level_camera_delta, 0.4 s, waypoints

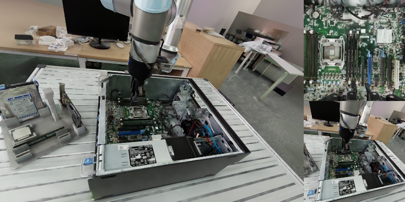R 10 312 360, 0 100 0, 24 0 -97, 14. Camera 483, 15 63 76, 97 -23 0

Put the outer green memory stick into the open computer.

R497490500500500500499
